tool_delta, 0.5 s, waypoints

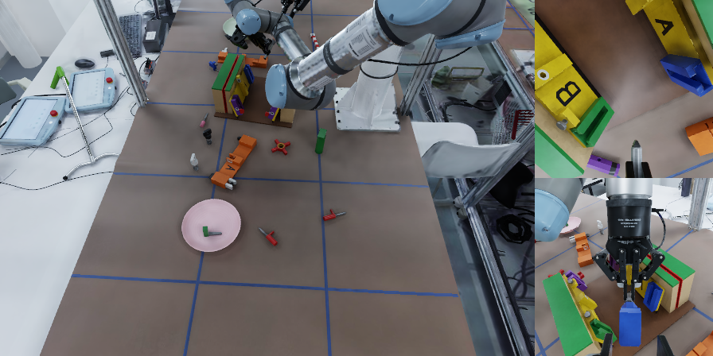R 81 743 1380, -47 66 -59, -68 16 72, 46. L -6 844 1270, 39 89 22, -69 13 71, 11. Camera 1026, 0 82 58, 100 0 0

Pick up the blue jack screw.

R500497567500503498499 L499499501500500500489
